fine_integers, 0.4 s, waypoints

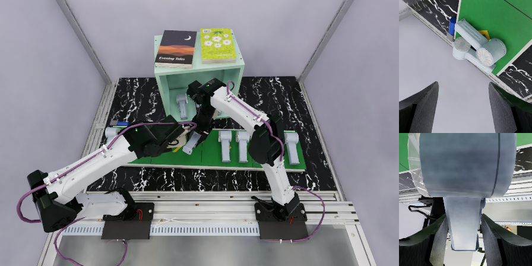R 252 43 159, -25 27 -93, -47 -88 -13, 38. L 231 226 226, 61 22 -76, -75 -15 -65, 58. Camera -117 8 853, 51 1 -86, 1 -100 -1
25214,4316,15913,-28194,6700,4534,3757,23081,22594,22624,-19568,15471,-4827,5755

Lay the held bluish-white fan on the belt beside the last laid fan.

28374,1289,13086,-30697,3113,-103,0,25450,25831,19987,-23495,12889,-5277,5822
